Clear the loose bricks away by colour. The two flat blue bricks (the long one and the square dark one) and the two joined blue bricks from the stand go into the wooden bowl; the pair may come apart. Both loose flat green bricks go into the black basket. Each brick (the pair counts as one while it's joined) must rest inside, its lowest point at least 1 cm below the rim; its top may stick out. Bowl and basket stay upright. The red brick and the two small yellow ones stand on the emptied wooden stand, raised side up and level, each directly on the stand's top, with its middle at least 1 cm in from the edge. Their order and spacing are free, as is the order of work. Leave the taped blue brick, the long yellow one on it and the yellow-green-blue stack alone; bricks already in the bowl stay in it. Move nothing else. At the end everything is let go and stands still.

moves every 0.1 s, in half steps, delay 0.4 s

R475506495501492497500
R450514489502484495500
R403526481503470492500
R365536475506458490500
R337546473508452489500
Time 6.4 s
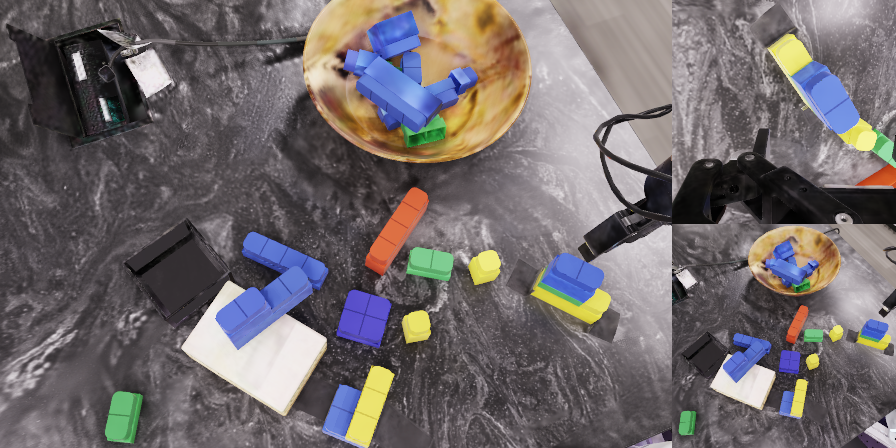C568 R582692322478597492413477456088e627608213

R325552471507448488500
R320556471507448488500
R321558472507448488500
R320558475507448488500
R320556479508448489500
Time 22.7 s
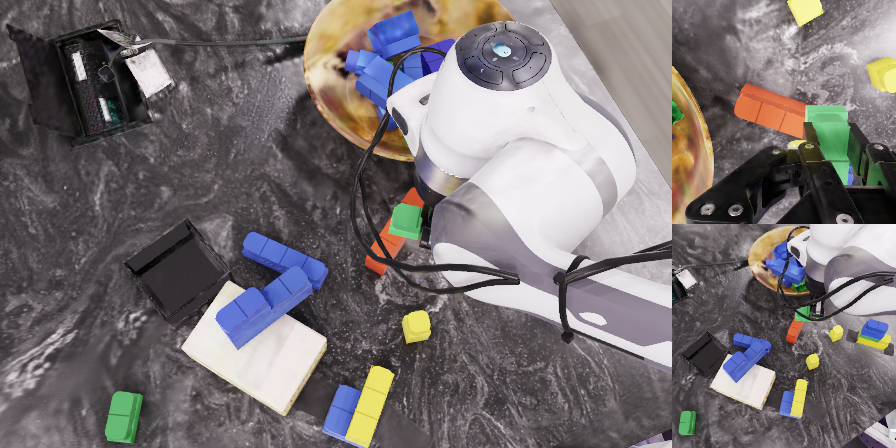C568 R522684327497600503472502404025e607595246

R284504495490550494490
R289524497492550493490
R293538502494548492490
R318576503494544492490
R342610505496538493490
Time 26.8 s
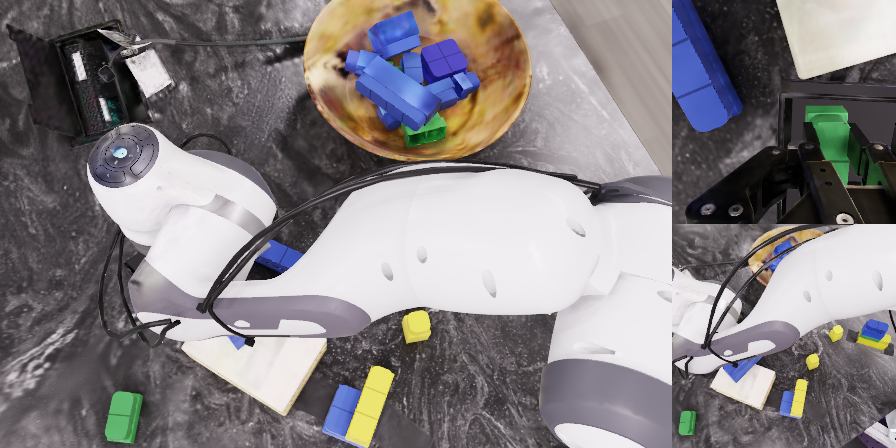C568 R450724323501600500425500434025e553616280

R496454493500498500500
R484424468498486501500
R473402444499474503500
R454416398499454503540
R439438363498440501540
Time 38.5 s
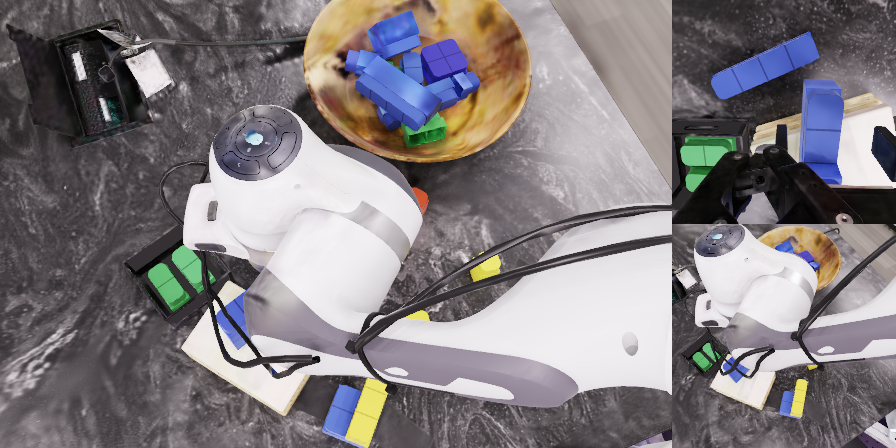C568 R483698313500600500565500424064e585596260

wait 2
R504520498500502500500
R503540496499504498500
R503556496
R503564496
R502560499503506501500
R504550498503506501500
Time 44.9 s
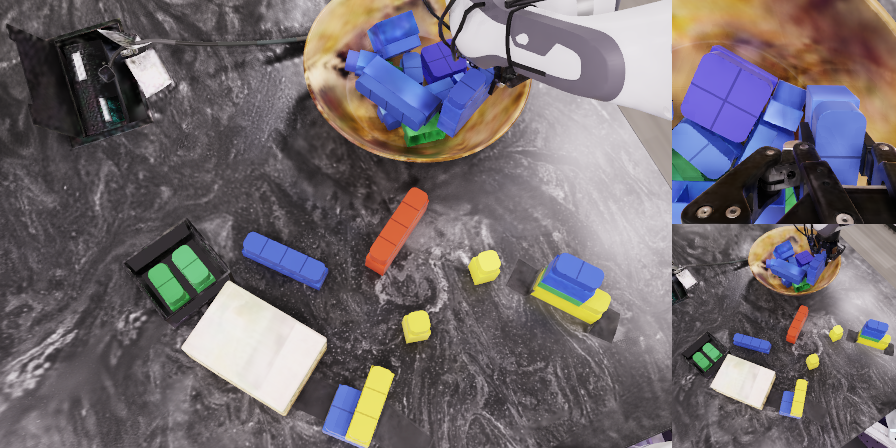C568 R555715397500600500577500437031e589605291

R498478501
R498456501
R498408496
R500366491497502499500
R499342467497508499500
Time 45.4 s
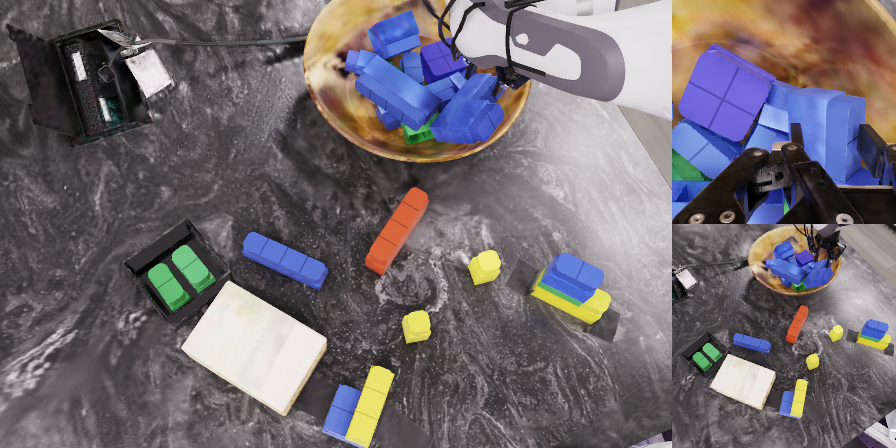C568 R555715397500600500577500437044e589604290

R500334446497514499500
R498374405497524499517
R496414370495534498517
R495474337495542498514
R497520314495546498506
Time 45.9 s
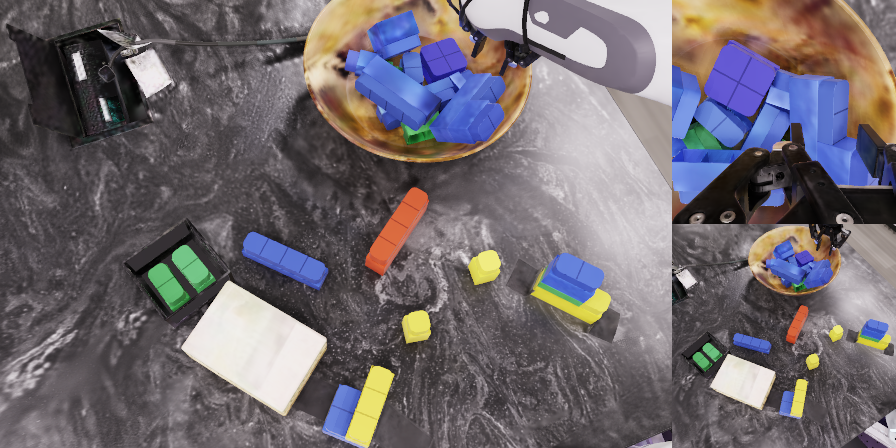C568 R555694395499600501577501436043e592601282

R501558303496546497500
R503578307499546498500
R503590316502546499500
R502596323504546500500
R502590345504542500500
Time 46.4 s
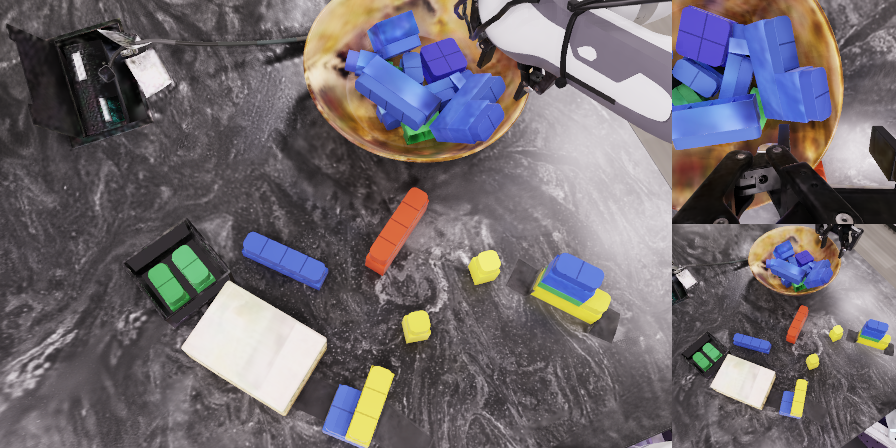C568 R553686370500600498561499421061e598595263

R502584363504538500500
R503568394504532500500
R502556419504526500500
R501540444504522500500
R498532459504518500500
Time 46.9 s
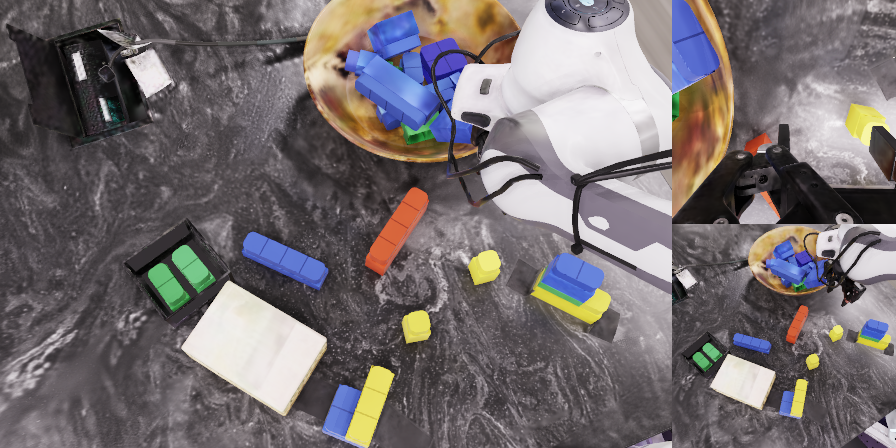C568 R552705337500600497539497408061e605594243

R496524473504514500500
R496520482504510500500
R495512489503508501500
R494504496503506501500
R493498499503506501500
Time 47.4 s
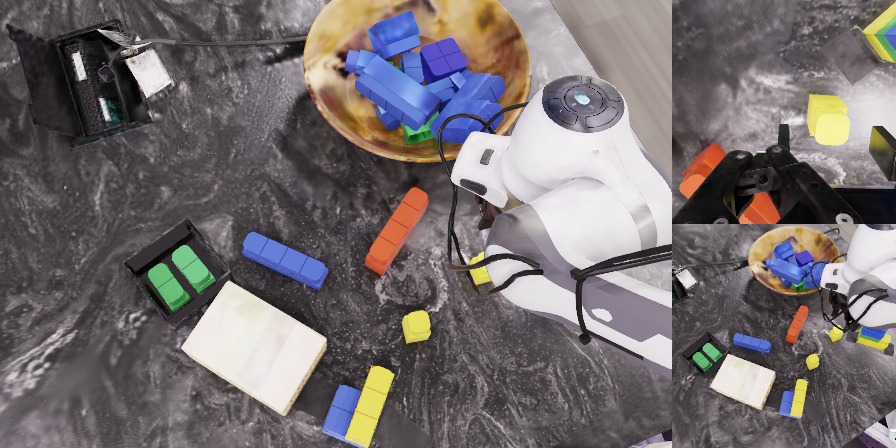C568 R553713327500600498530498405061e607595236

R492494502502506499500
R494494501
R494494501
R494494501
R495496503
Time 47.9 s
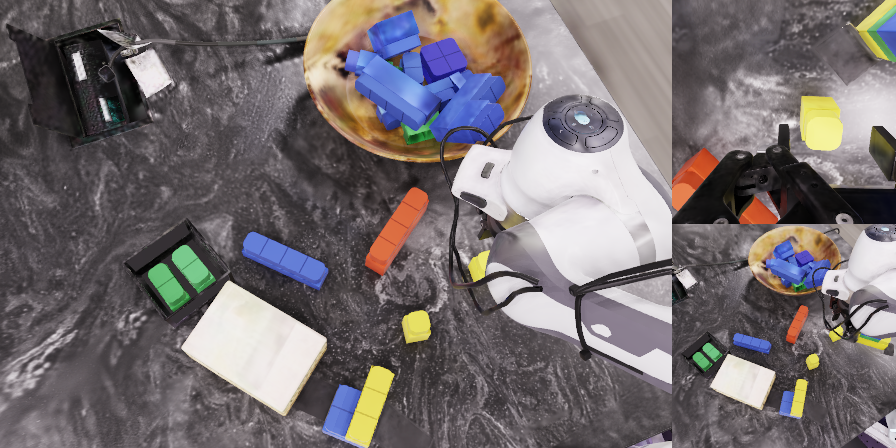C568 R553715326500600499529499404061e608596235

R497496504
R500498504
R502498504
R502498504
R502498504
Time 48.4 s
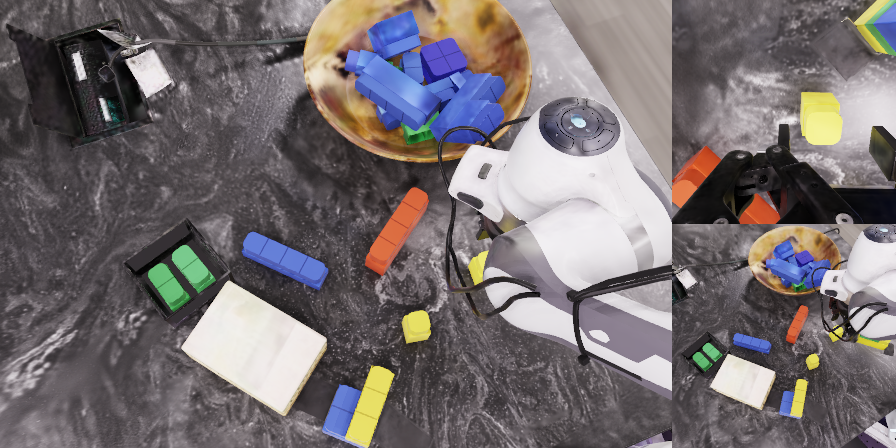C568 R552715326500600500527500404061e608596234

hold
hold
hold
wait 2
R502522499
R502540499
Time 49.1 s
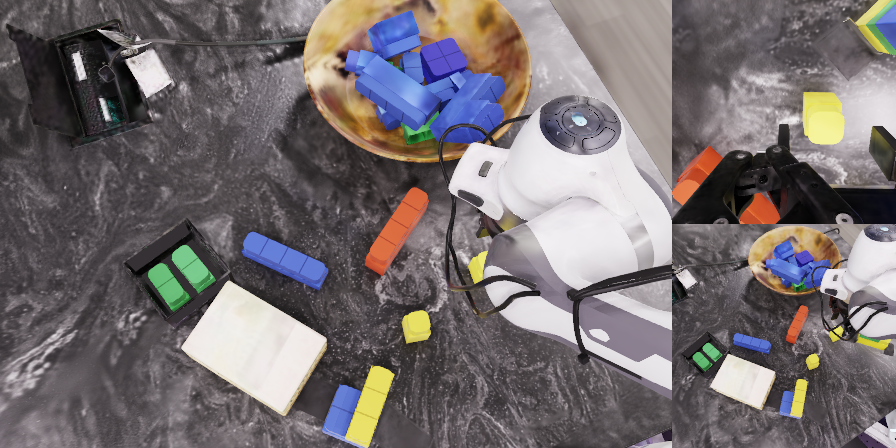C568 R552714326500600500527500404061e607596235

R502554499
R501564502
R501562502
R501554502
R501544502
R501534502
R501528502503498501460
R502524499503498501460
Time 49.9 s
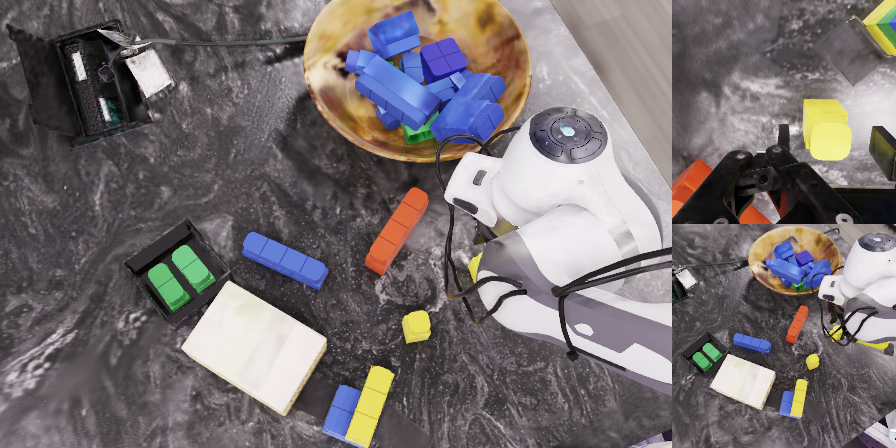C568 R552722326501600498527498404061e605595239

R502520499503498501460
R502516499503498501460
R502512499503498501460
R502512499503498501469
R496484497503500501469
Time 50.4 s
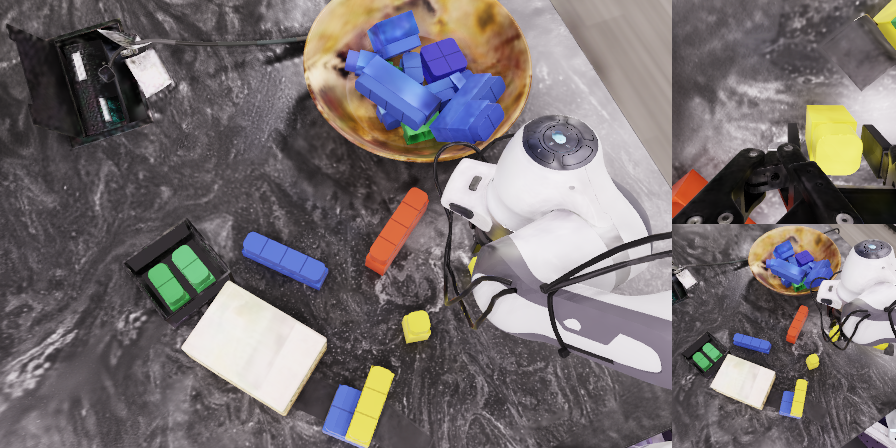C568 R552726326501600498527498404035e603594243

R493458495503502501469
R456418479503514501490
R421382461503528501490
R374374439502542499490
R345384421500552500490
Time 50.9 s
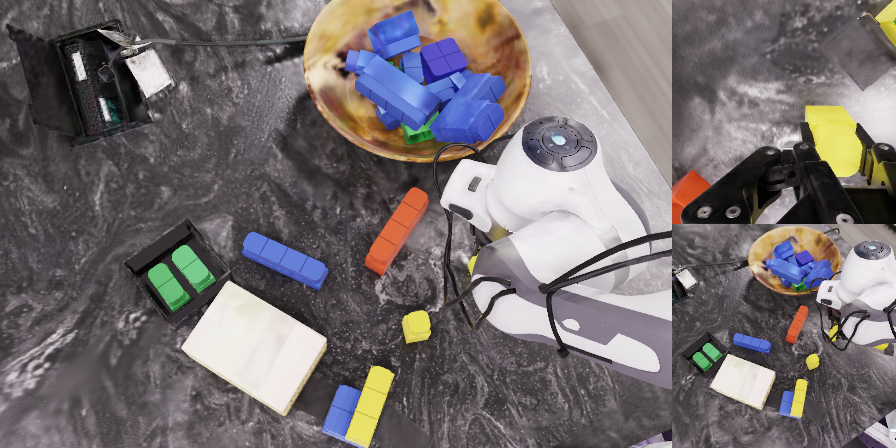C568 R552725326500600499527499404031e603594241

R329414411500560500490
R323440409497564499490
R322466412495566498490
R321482417492566497490
R338498429490560498490
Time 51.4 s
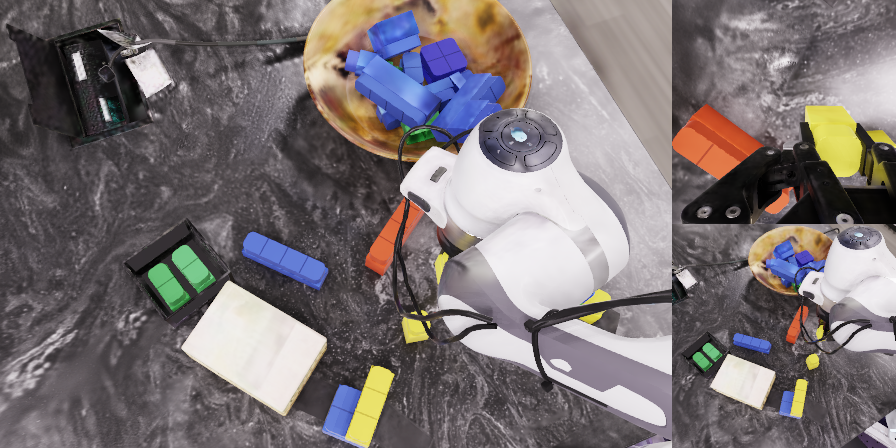C568 R527706316499600502499502400031e603595236

R354508440490552498490
R386514458492542497490
R410516475494534496490
R432516489496526497490
R446514495498520496490
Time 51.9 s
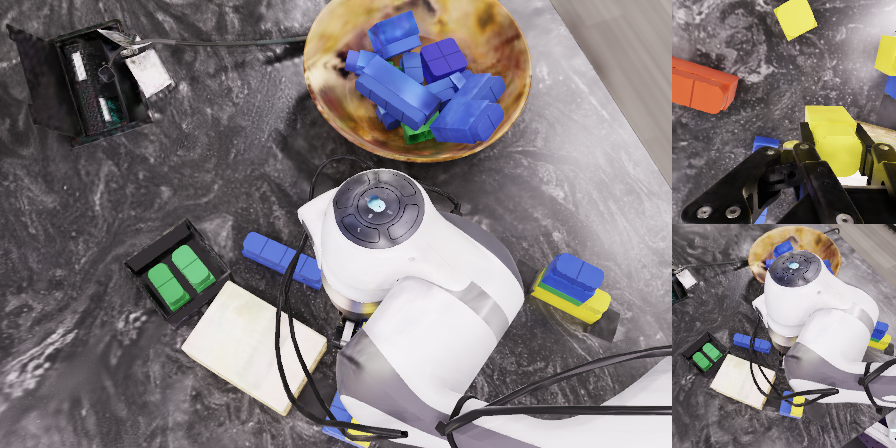C568 R500704301498600502465501406031e596595240

R463514503501512497490
R473512504501508497490
R483508506504506498490
R489502510
R494496510
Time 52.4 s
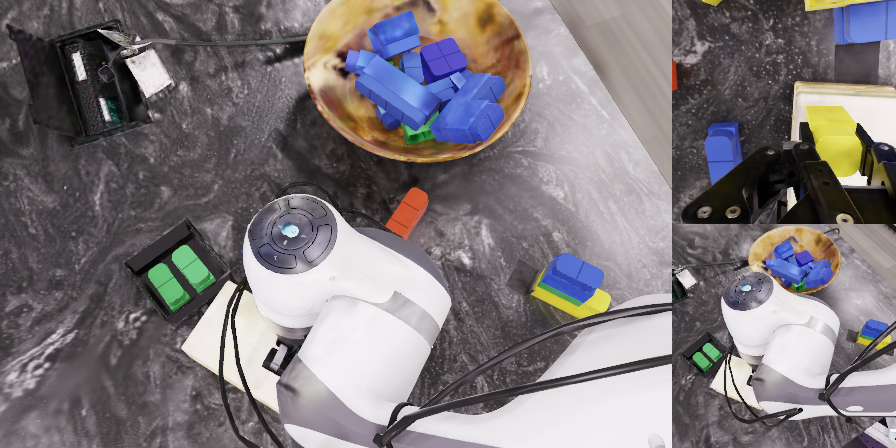C568 R487707296499600498451498413031e589595249

R495494509
R495494509
R495494509
R496496506
R497498504
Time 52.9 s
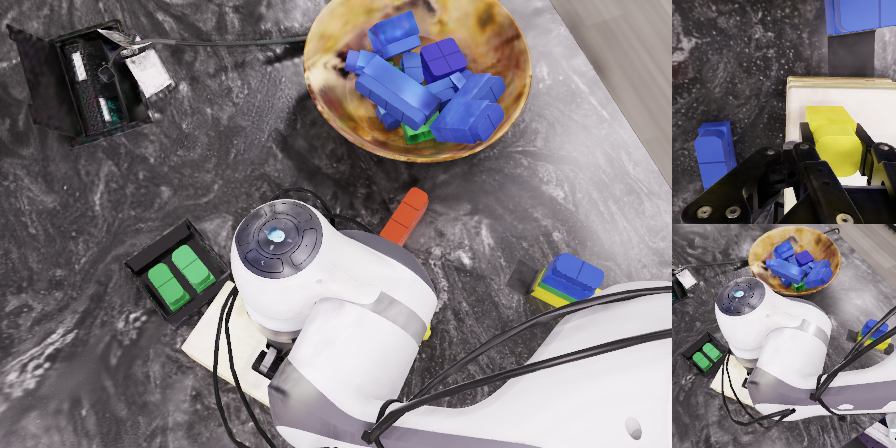C568 R486709296499600498450498414031e587595252

hold
hold
hold
hold
hold
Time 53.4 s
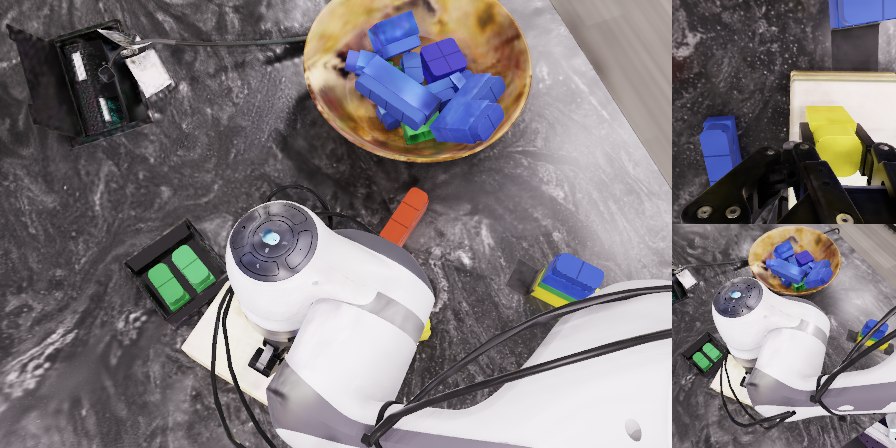C568 R485708297499600500449500414031e587595253

R504498500
R504498500
R504498500
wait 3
R501504502
R501510502
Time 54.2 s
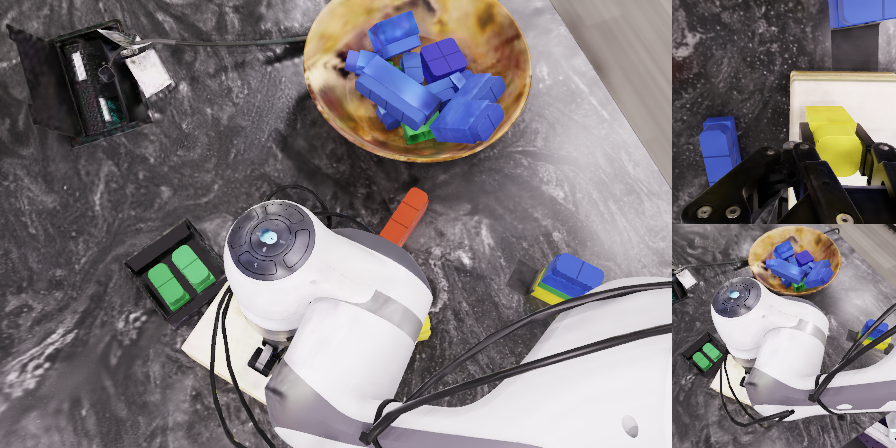C568 R485709297500600500449500414031e586595253

R501514502
R499518503
R499516503
R499516503
R496512502500500500518
R496510502501500502518
R496508502501500502518
R496506502501500502511
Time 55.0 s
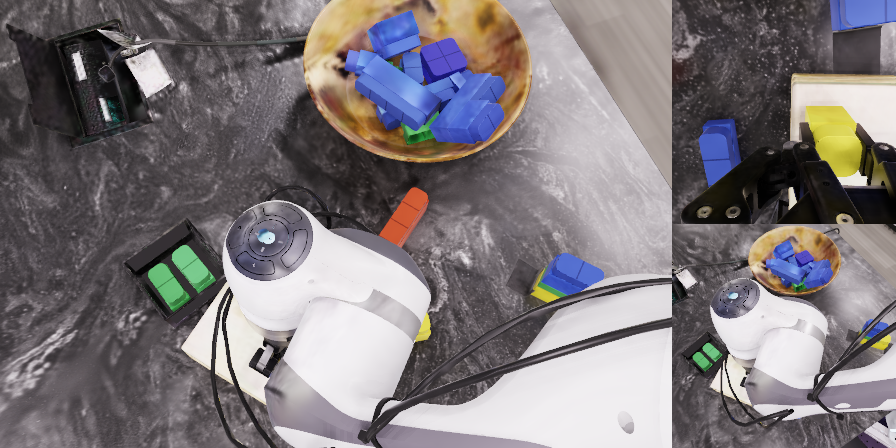C568 R486710297501600499449500414031e586595254

R495482503
R495456503
R493410512
R499370521
R501372542498496501509
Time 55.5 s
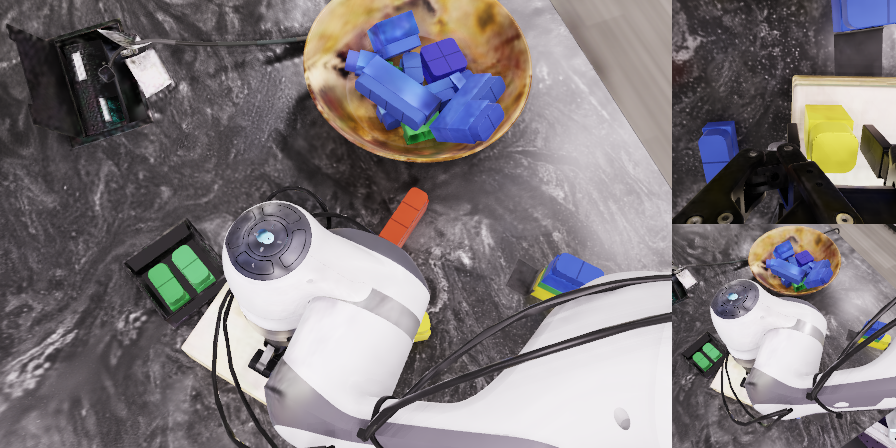C568 R486710297501600499449500414049e586595254

R500390558498494501509
R495462585496490502507
R491526607494486501500
R488584611493484499500
R478618609493484499500
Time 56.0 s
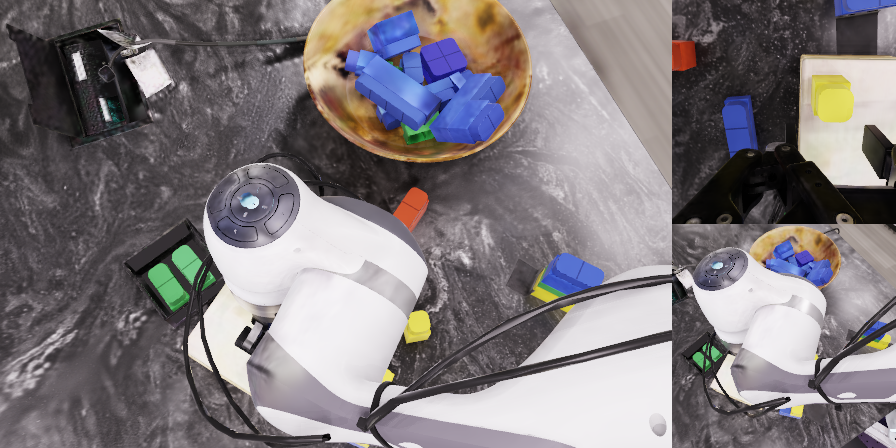C568 R483693303500600502449502414058e587595254

R474618587494486501500
R472602565494488501500
R475574544495488503500
R478550533497490504500
R482532522499490503500
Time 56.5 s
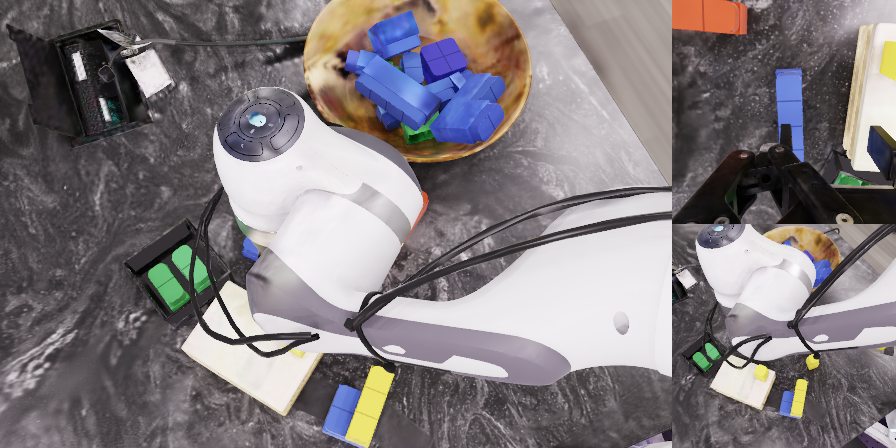C568 R484704323501600502452502412058e583597265

R487524518501492502500
R490512512501492502500
R490506507501494502500
R491500504501494502500
R493498504501494502500
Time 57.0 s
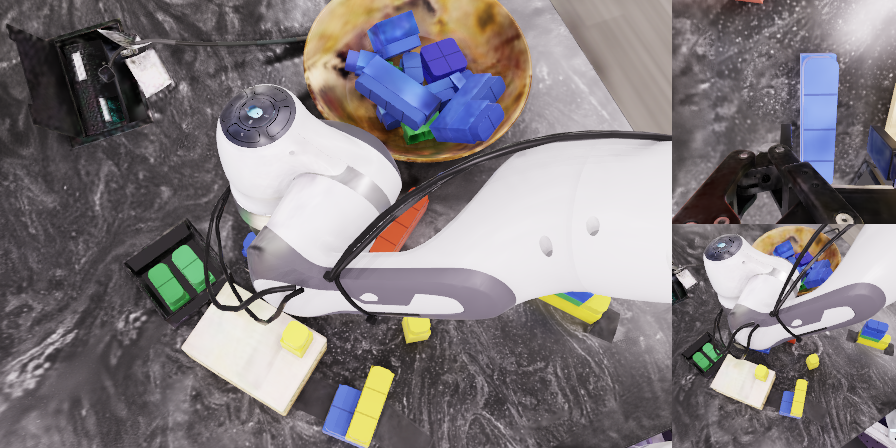C568 R481716329501600499455500411058e577601276

R493498504
R495500503
R495500503
R496500500
R496500500
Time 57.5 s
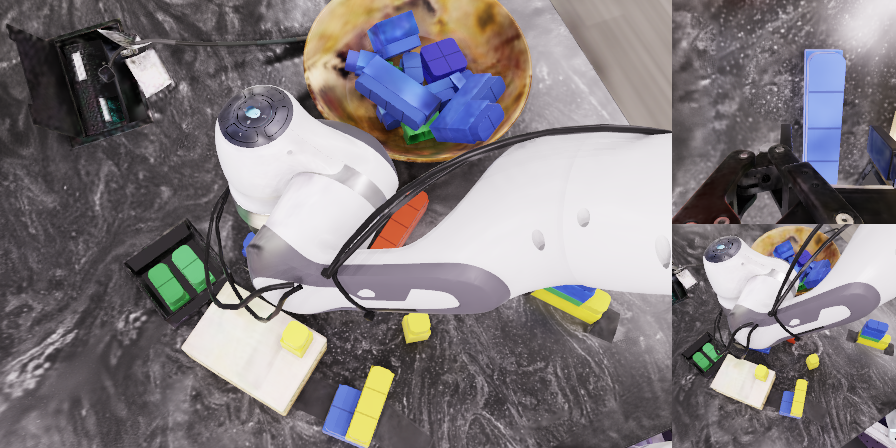C568 R481717329501600499455500411058e577602278

hold
hold
hold
hold
R499520498
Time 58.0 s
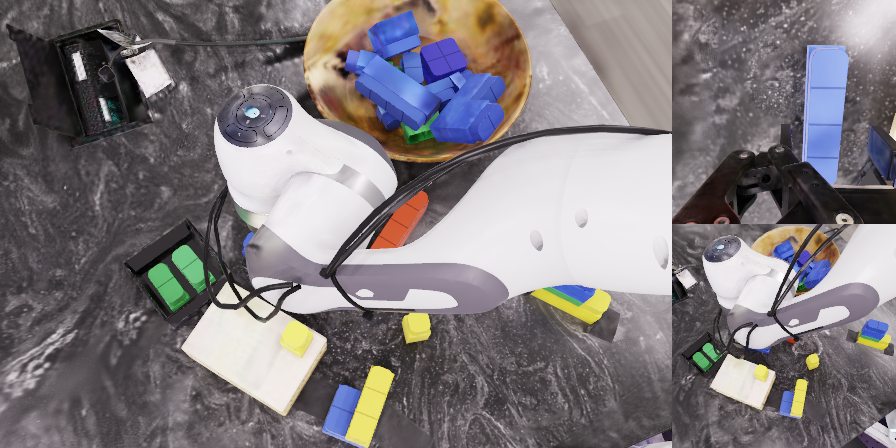C568 R480716330501600500458500409058e576602278

R498540496
R500550496
R503554496
R507546496
R508534498
R508522498503504501460
R509512496503504501460
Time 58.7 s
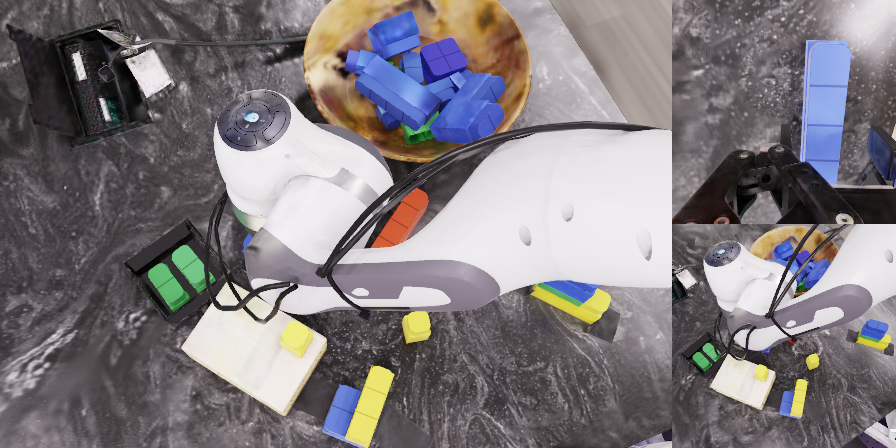C568 R479722330500600499458499409058e575603280

R509506496504504498460
R511502495504504498460
R511502495504504498463
R512502496504504498473
R514476502504506498475
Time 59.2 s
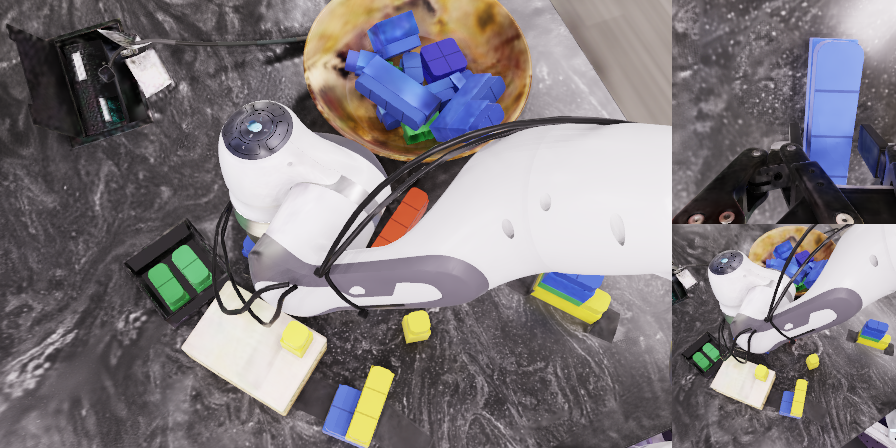C568 R479726330499600498459498409036e573605282

R519450506504506498475
R542406535502514499475
R564370562501520497490
R591352593499528498490
R607352612499530498490
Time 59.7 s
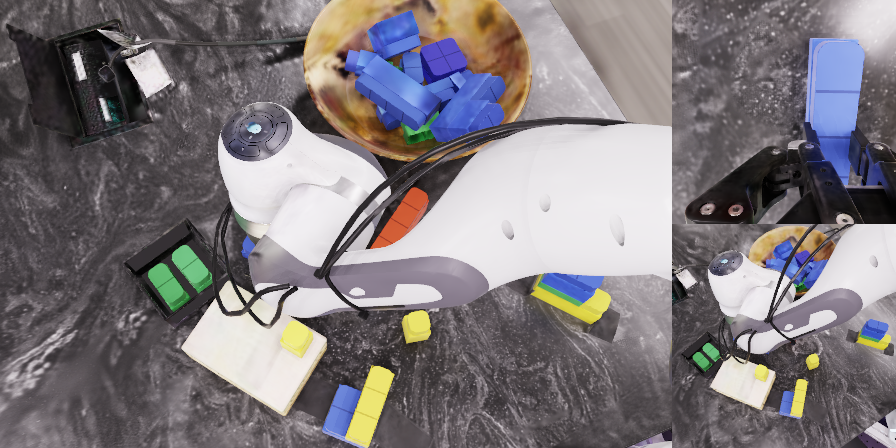C568 R479725330499600499458499409025e575604281

R617370623496530500490
R618388627493532499490
R617410629493532499490
R614422631492534502490
R611436635492534502490
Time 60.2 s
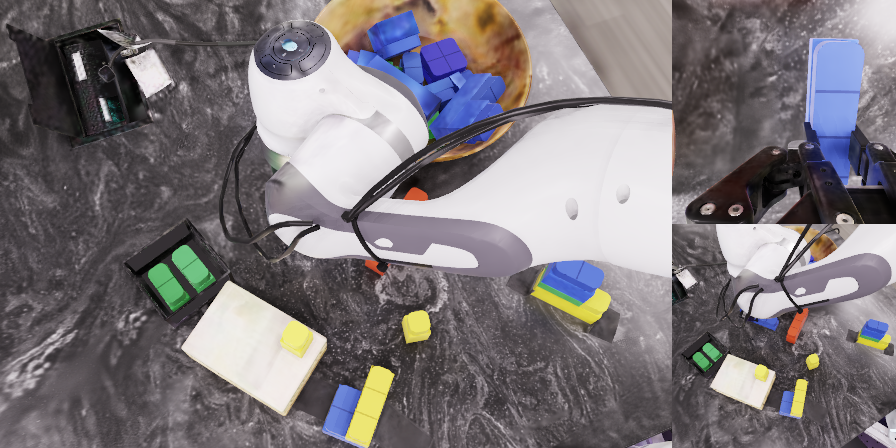C568 R493703349500600503443502418025e581600276

R608446638490534503490
R607462644490534503490
R605478649490536503490
R602502653491536504490
R601518655491538504490
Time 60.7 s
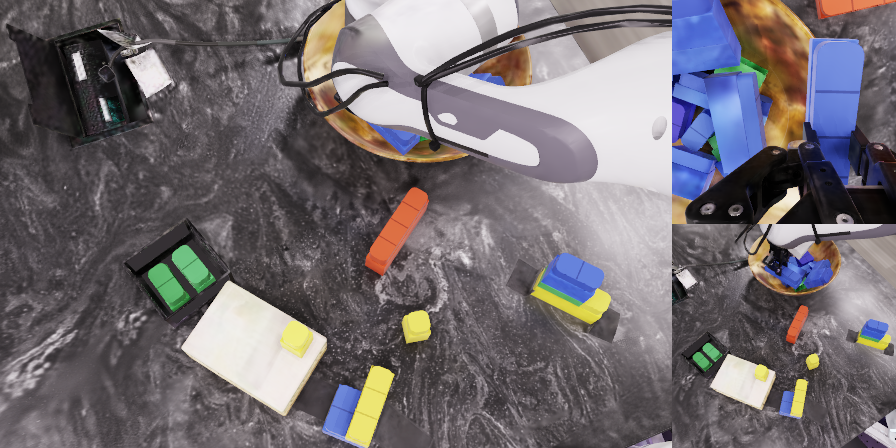C568 R517689376501600504425503434025e586600279

R591550644490536503490
R583574635490534503490
R557588601492526502490
R535594576493520504490
R513578549496512504490
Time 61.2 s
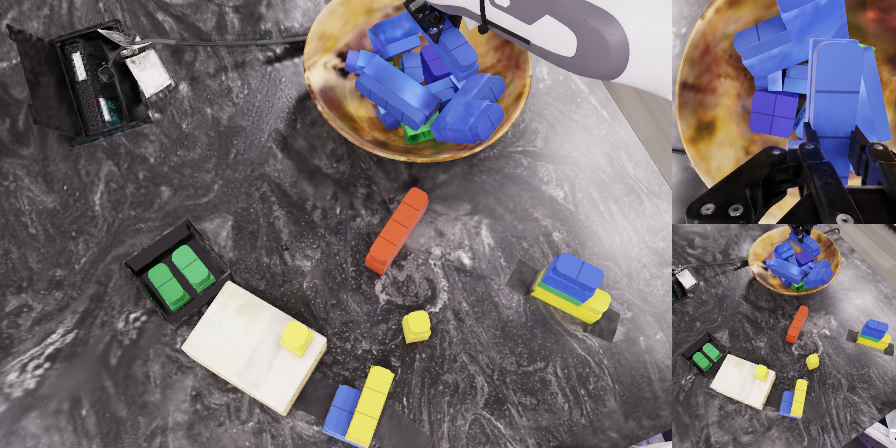C568 R540689404501600503412502453025e588606293

R501562533497508504490
R496542520499506503490
R495528513500506504490
R496518511
R497514508
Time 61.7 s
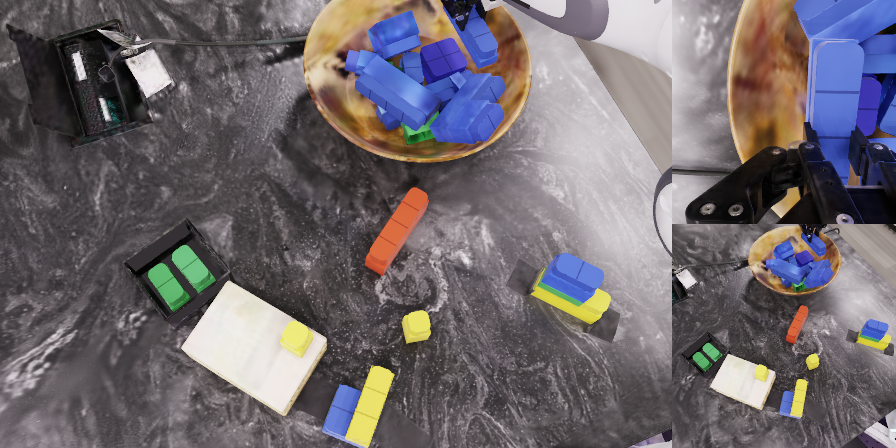C568 R549706418501600499407501462025e588616306

R498508505
R499504503
hold
hold
hold
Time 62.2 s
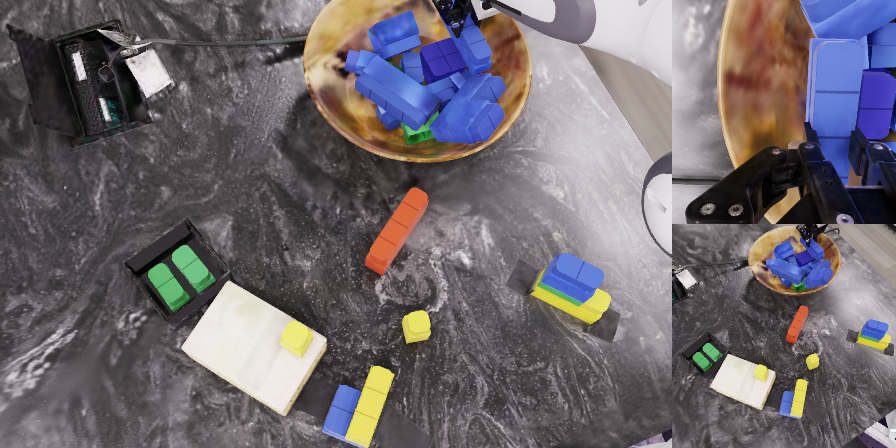C568 R549711419501600500407501463025e587618308

R498500501499504503514
R498500501499502503510
R498500501499502503510
hold
R496474497
R493450495
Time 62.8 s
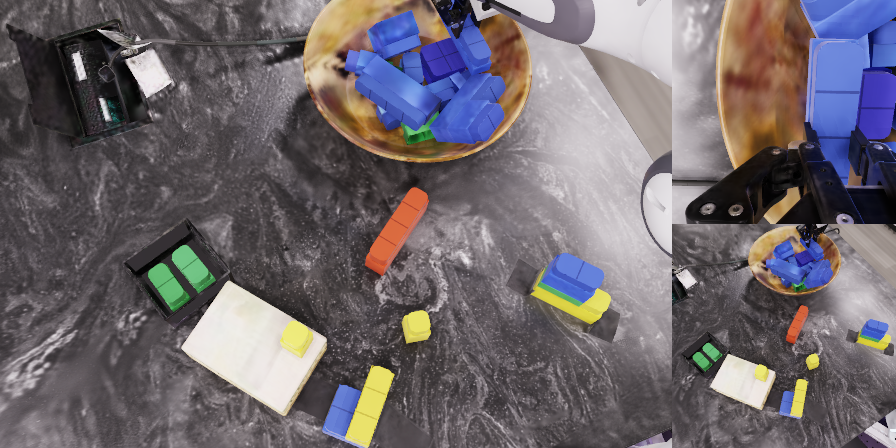C568 R549711419501600500407501464032e587618308

R482410464498512501500
R476378429497522499500
R460380375497536499525
R448394332496548497525
R442438292495556498522
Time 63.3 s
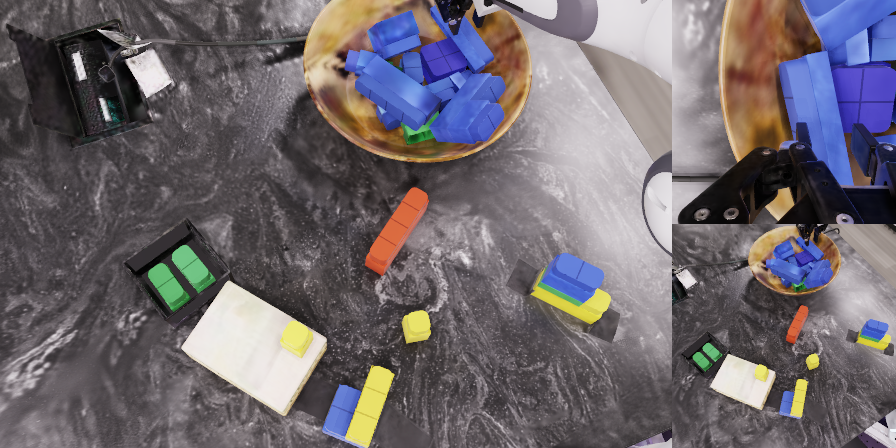C568 R549708420499600501406500466035e587616306

R447474272494560496514
R454510266496562496505
R459532273498564496500
R463552280501562497500
R463562286501562497500
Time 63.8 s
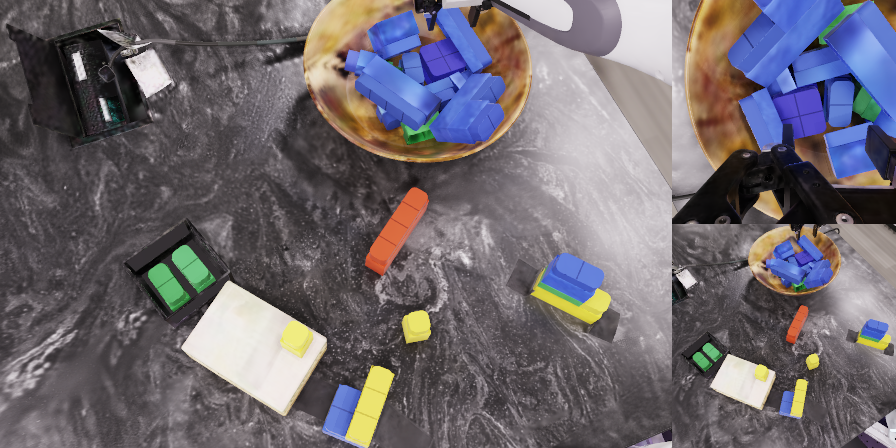C568 R536691399498600500400498495061e588606291

R471568307502556499500
R474572325502552499500
R485566362504542498500
R495560391504534498500
R501550421502522499500
